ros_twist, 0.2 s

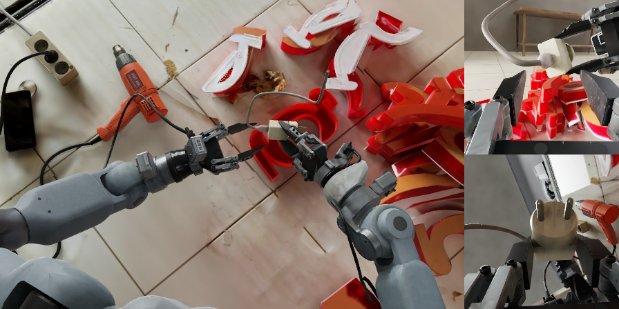R 477 121 336, 35 88 -31, -38 -16 -91, 39. L 445 163 324, 73 -66 15, -68 -73 6, 52. Camera 111 34 1451, 24 13 -96, 49 -87 0

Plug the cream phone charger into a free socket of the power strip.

right_twist: {linear: {x: -0.078, y: 0.080, z: 0.014}, angular: {x: 0.35, y: 0.12, z: 0.01}}
right_gripper: {position: 0.000}
left_twist: {linear: {x: -0.048, y: 0.069, z: 0.025}, angular: {x: -0.30, y: 0.11, z: -0.21}}
left_gripper: {position: 0.052}
